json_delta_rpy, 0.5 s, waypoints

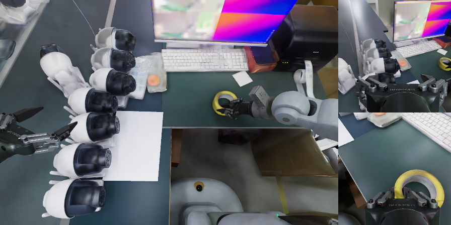R 458 -35 33, 35 47 -81, 79 -61 -1, 21. L 298 454 362, 74 -34 -58, -39 -92 5, 102. Camera 146 191 749, 38 0 -93, 0 -100 0

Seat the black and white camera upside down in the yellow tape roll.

{"right": {"position": {"x": 0.5, "y": 1.0, "z": 1.3}, "rotation": {"roll": 0.1, "pitch": 0.0, "yaw": 0.0}, "grip": 0.46}}
